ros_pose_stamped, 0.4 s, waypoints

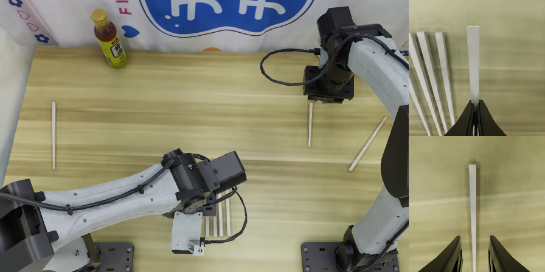R 355 -234 54, 4 0 -100, -12 -99 -1, 27. L 107 55 52, 0 -1 -100, 0 100 -1, 5. Camera -17 27 854, 33 0 -94, 0 -100 0
right_pose: {position: {x: 0.3547, y: -0.2342, z: 0.0536}, orientation: {x: -0.998, y: 0.061, z: -0.018, w: 0.003}}
right_gripper: {position: 0.0270}
left_pose: {position: {x: 0.1067, y: 0.0554, z: 0.0524}, orientation: {x: 0.002, y: 1.000, z: -0.004, w: 0.002}}
left_gripper: {position: 0.0048}

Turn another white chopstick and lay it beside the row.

right_pose: {position: {x: 0.3545, y: -0.2341, z: 0.0534}, orientation: {x: -0.998, y: 0.061, z: -0.018, w: 0.003}}
right_gripper: {position: 0.0279}
left_pose: {position: {x: 0.1120, y: 0.0417, z: 0.0268}, orientation: {x: 0.007, y: 1.000, z: 0.002, w: 0.003}}
left_gripper: {position: 0.0000}
